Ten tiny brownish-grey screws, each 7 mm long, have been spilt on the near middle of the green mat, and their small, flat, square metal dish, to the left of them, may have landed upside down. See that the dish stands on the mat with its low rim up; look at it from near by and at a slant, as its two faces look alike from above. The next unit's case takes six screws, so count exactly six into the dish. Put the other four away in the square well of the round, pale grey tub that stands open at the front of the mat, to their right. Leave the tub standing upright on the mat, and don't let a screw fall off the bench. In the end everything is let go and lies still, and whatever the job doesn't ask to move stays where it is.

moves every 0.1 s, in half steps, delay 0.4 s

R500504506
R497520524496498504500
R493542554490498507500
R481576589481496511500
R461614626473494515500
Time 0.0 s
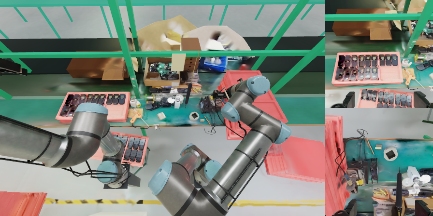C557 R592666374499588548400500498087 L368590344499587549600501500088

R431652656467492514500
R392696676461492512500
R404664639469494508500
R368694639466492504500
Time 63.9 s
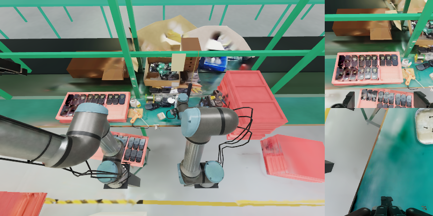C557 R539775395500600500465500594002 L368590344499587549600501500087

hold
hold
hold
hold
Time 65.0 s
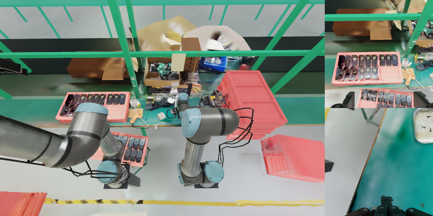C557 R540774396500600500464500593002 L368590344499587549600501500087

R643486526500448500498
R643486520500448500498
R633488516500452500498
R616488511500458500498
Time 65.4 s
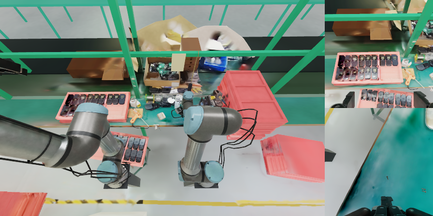C557 R551773399500600500451500587002 L368590344499587549600501500087

R588492507500468500498
R558494503500480500498
R534496502500488500498
R518498501500494500498
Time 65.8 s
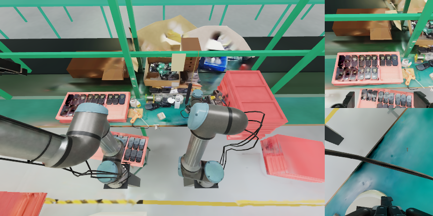C557 R567772402500600500434500575002 L368590344499587549600501500087

R508500500
R504500500
hold
hold
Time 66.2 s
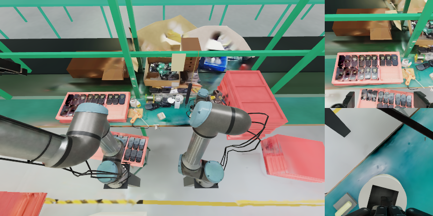C557 R576771402500600500426500567002 L368590344499587549600501500087

hold
hold
hold
R500504496
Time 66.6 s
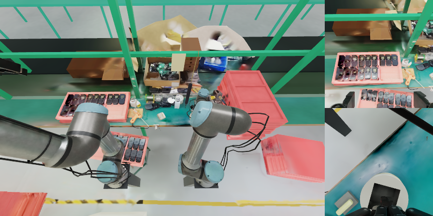C557 R577771402500600500426500567002 L368590344499587549600501500087

R500508494
R500520494
R498532494
R498540496
R498536496
R498530498500500500514
R498524498500500500510
R498516498500500500510
R498510498500500500510
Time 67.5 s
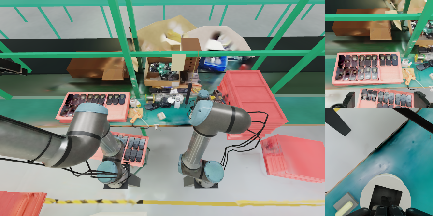C557 R577773402500600500426500567002 L368590344499587549600501500087

R498494498
R498480498
R500468498
R500468498
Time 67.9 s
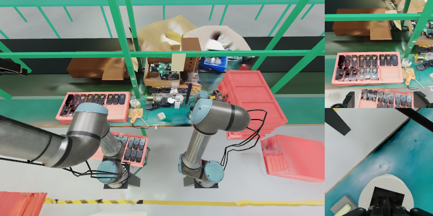C557 R577776402500600500426500567012 L368590344499587549600501500087

R500464500
R500460500
R500456500
R500454500
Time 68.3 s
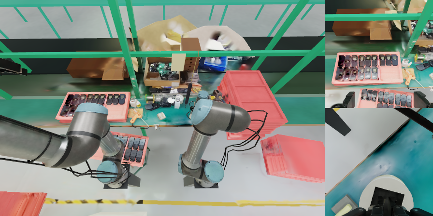C557 R577775402500600500426500567012 L368590344499587549600501500087

R500460500
R500470500
R500482500
R500490500
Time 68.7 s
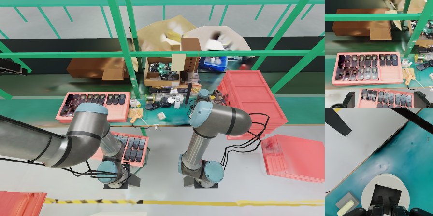C557 R577770402500600500426500567012 L368590344499587549600501500087

R500494500
hold
hold
hold
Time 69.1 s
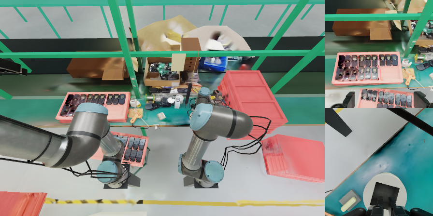C557 R577766402500600500426500567012 L368590344499587549600501500087

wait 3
R456518502
R362556494500494500500
R271592479500492500500
R291586476498492500500
R298584465498492500500
R363558470
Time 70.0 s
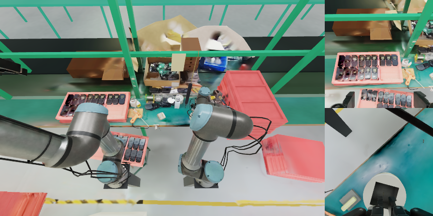C557 R575766402500600500426500567012 L368590344499587549600501500087

R411538477
R451522485
R474514491
R488508493
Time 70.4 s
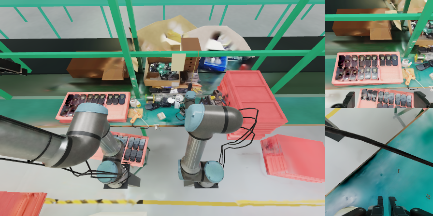C557 R551775400500600500423500564012 L368590344499587549600501500087

R494506496
R498504496
hold
hold
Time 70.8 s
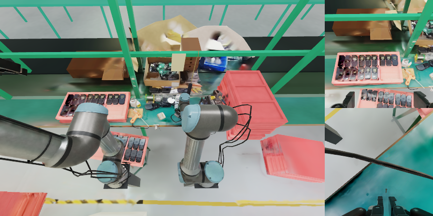C557 R543778398500600500423500563012 L368590344499587549600501500087

hold
hold
hold
R494506496
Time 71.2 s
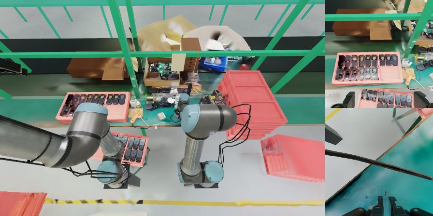C557 R542779398500600500423500563012 L368590344499587549600501500087

R487514489
R485516487
R485518487
R489518489
R492516494
R494514496
R496510498
R498506500
